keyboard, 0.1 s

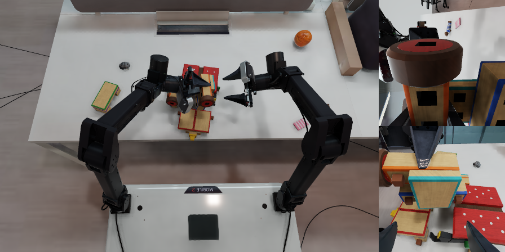R 144 727 434, -95 33 1, 1 1 100, 81. L 62 701 421, 97 24 4, -24 97 -9, 31. Camera 907, 1 93 36, 100 -1 0

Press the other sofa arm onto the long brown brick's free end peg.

R> a3 L> d2 i1 x31
